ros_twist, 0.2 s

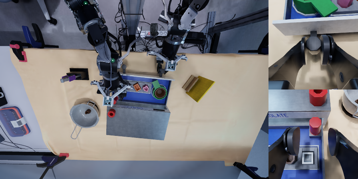R 337 -96 111, 84 -10 -54, -12 -99 0, 47. L 234 121 43, 87 -10 -48, -12 -99 0, 21. Camera 148 1 553, 32 -2 -95, 0 100 -2

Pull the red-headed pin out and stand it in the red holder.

right_twist: {linear: {x: 0.044, y: -0.004, z: -0.051}, angular: {x: -0.02, y: 0.01, z: 0.00}}
right_gripper: {position: 0.046}
left_twist: {linear: {x: 0.000, y: 0.000, z: 0.000}, angular: {x: 0.00, y: 0.00, z: 0.00}}
left_gripper: {position: 0.007}
